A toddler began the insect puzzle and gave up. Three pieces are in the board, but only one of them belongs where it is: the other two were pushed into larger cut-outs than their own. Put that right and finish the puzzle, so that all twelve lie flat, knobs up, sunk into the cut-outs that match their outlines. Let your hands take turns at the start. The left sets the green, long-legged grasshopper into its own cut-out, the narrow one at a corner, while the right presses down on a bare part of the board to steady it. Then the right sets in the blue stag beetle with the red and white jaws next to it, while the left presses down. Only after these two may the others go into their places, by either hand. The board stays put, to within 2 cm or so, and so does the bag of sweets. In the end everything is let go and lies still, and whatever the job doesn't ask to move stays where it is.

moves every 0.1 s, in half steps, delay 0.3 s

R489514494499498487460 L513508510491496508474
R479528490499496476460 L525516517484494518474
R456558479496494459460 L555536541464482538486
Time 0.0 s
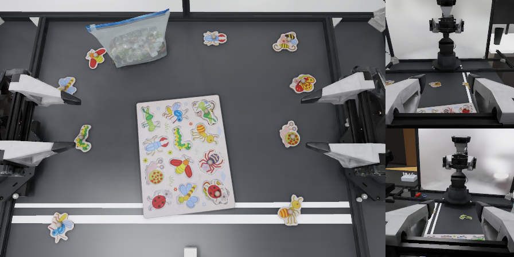C573 R538592281400492499499497600058 L458597283600500498498503400058

R439578467495490446475 L577550564450472552500
R428604456495490438491 L593570580440462559500
R425616453496490436500 L599580585437458559500
R427624454499492436500 L600586587437452556500
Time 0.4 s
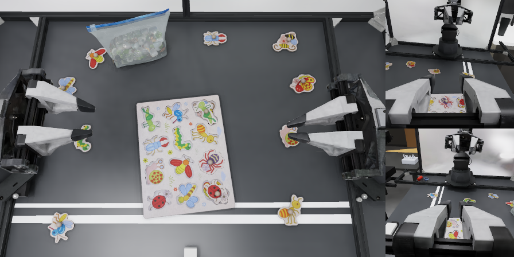C573 R533602279401512497497500600005 L463603286599516503505490401033

R430626457502494436500 L600588587440450553500
R437624464505494434500 L597590584442444552500
R444618471509494432500 L594590584440438553500
R462602487510496434500 L587590580439426558500
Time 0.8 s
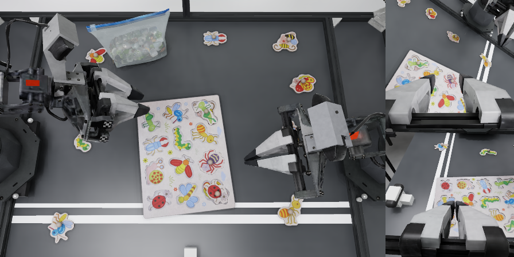C573 R520627272415553491492505600000 L480620300582556513541460418033

R479590498512498435500 L584588574439418560500
R490566510509498463500 L566574556447416561500
R496548518506498489500 L549562541454416559500
R494526517 L530544521469428551500
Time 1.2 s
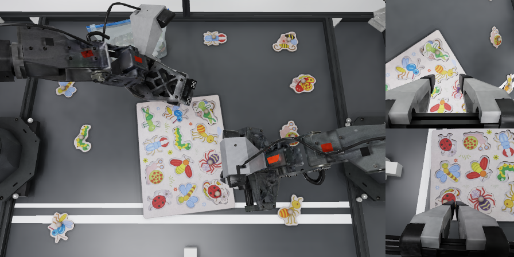C573 R512652268447585493493504600000 L496640313548587513583460462033

R497516517 L517532509479438544500
R500504511 L510524496491464523500
R500496506 L507524487497486506500
R499490504 L507512487
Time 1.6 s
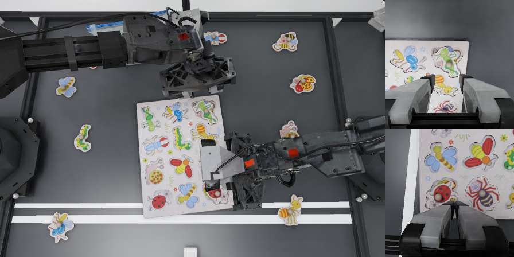C573 R512662270458591495492501600000 L504656318507600503598492517033

R497488503 L507504484
R497490503 L504492487
R497488503 L503480492
R499486501 L501476496
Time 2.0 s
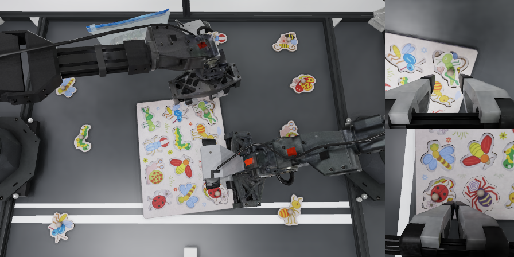C573 R512664271458591496492501600000 L505664318500600500596500528033

R497486503 L501476496
R499488501 L501474496
R499488504 L501474496
R497486503 L503474497
R497486503 L503474497
R499488504 L503472497
